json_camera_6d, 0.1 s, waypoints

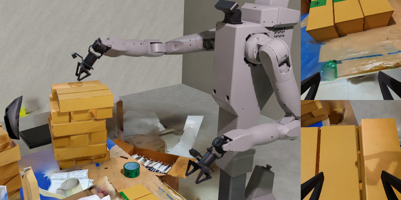R -403 -132 2010, -59 80 11, -28 -33 90, 89. L 200 371 1707, -67 73 -15, -40 -19 90, 89. Base. Head -8 46. Camera 1060, 0 -94 -34
{"right": {"position": [-0.403, -0.132, 2.010], "rotation": [-0.755, -0.503, -0.421, -0.283, -0.330, 0.901], "gripper": 0.089}, "left": {"position": [0.200, 0.371, 1.707], "rotation": [-0.622, -0.662, -0.418, -0.403, -0.186, 0.896], "gripper": 0.089}, "base": [0.000, 0.000, 0.000], "head": [-0.139, 0.801]}

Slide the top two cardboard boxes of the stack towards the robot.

{"right": {"position": [-0.404, -0.132, 2.010], "rotation": [-0.748, -0.515, -0.417, -0.282, -0.323, 0.904], "gripper": 0.089}, "left": {"position": [0.200, 0.372, 1.708], "rotation": [-0.619, -0.664, -0.419, -0.407, -0.186, 0.895], "gripper": 0.089}, "base": [0.005, 0.002, 0.003], "head": [-0.139, 0.801]}
